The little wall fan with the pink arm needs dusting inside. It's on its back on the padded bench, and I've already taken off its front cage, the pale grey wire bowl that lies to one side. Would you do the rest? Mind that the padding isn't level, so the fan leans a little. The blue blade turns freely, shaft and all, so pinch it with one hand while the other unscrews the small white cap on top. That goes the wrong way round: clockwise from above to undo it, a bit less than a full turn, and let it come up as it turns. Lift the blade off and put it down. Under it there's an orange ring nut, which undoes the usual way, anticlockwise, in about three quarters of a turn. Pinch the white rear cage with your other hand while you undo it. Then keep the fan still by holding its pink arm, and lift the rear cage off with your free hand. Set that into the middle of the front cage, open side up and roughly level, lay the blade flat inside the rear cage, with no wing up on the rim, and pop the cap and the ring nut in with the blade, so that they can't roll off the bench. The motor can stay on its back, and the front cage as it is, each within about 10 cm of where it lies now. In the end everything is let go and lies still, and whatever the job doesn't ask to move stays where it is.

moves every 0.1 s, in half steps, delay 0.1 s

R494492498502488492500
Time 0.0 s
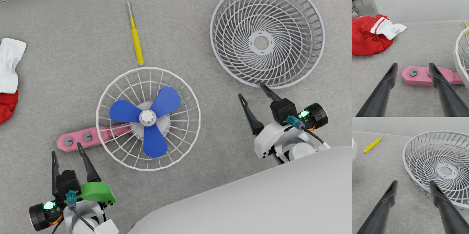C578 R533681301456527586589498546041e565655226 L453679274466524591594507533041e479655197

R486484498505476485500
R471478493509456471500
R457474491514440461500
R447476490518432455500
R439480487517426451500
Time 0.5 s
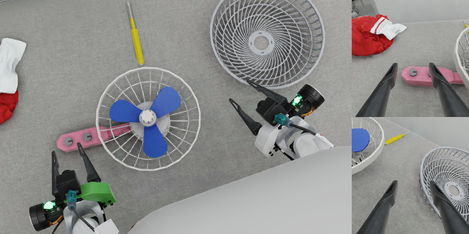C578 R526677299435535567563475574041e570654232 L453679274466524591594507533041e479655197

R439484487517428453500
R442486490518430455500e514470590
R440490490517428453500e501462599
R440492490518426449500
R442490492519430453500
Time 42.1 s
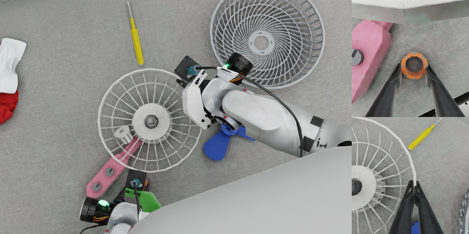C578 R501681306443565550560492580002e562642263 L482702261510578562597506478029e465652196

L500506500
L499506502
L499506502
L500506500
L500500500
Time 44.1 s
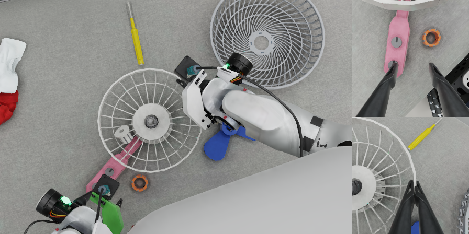C578 R501681306443565550560492580002e562642263 L469690255526584547582506443040e449642194

L453506508496518505500
L482506505497508501500
L493500502
hold
hold
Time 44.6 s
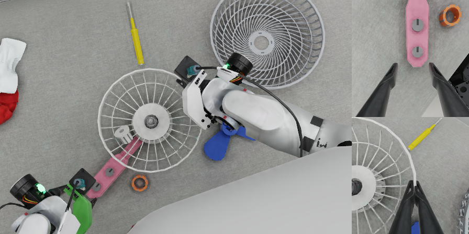C578 R501681306443565550560492580002e562642263 L460691257529587540574506433040e445639198

L506512502
L510524503
L514538509
L515544513
L513530510
L508516509
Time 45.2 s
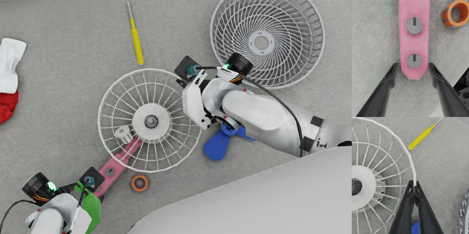C578 R501681306443565550560492580002e562642263 L463699258529587540574506433040e448643201

L505506506500500500483e494496513
L503502503500500500484e491492510
L497498501500502500491
L499500502500500500493
L500500500500500500493
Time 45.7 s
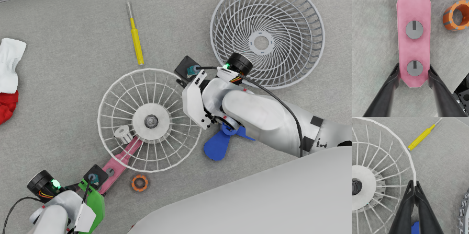C578 R501681306443565550560492580002e562642263 L463700259529587540574506433032e448643203

L500500500500500500493
R501494498
R499486497
R501472498
R501458498
R501446498
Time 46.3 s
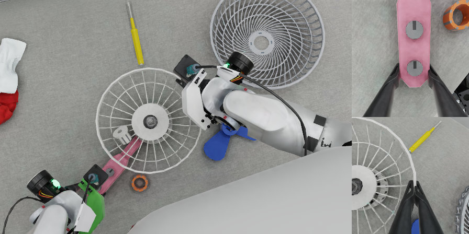C578 R501677305443565550560492580002e563641263 L463700259529587540574506433032e448643203

R501438496
R511440499502506501498
R520444502500514500498
R545460510499532502498
R564474516499546504498
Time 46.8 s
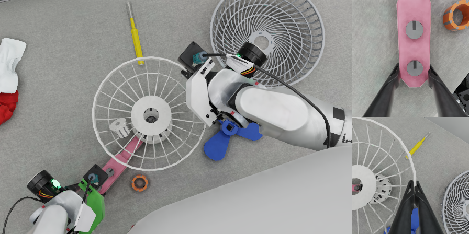C578 R506661305449565557570493571002e569639264 L463700259529587540574506433032e448643203

R582500519497556503498
R590512522497560503498e524528463
R594522521497560503498e510542449
R590526520496562507498
R588528519494562505498
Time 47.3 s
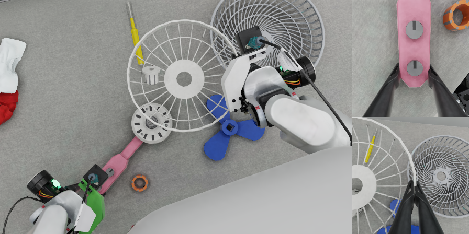C578 R526663311480564574596496529003e573644258 L463700259529587540574506433032e448643203

R589530517494562505498
R593532518494564506498
R597534520494568506498
R585530516494562505498
R573528514496552505498
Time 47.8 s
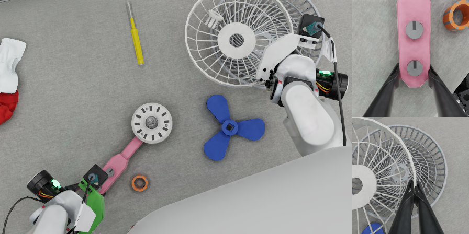C578 R551670317522567571595500470003e564651248 L463700259529587540574506433032e448643203

R548516513499536504498
R529510507499522502498
R511504504499510502498
hold
hold
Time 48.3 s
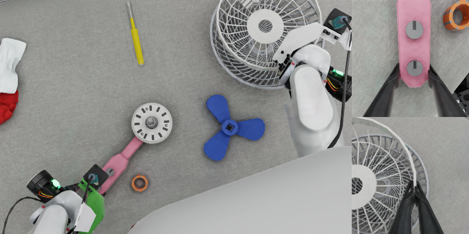C578 R561674319537569562585501448003e557651249 L463700259529587540574506433032e448643203

hold
hold
R504510501 L500500500500500500514
R507522498500502500498 L500500500500500500510
R508544496500504500498 L498496499500500500507
R508562494e472500495 L497492497
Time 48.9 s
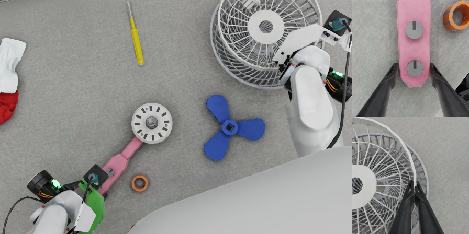C578 R562677319538568562585501447003e557651249 L463700259529587540574506433040e447642203

R506558495e471496499 L489472488504492499500
R497548497499502502498 L481454481507484498500
R498528499 L466438481516458495500
R497514501 L455428484525436493500
R499504504500500500514 L445428489530428491500
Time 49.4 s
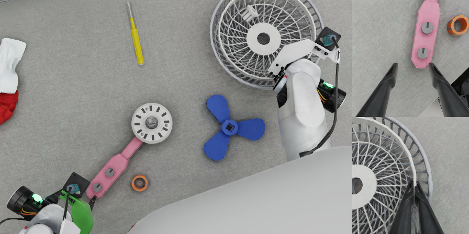C578 R563689318539569561584501445003e552650249 L458688257521581555588509453040e444637194

R497500503500500500507 L435428499533422489500
L428432509533418489500
L426434515535416488500
L448454513526440489500
L470474509514464494500
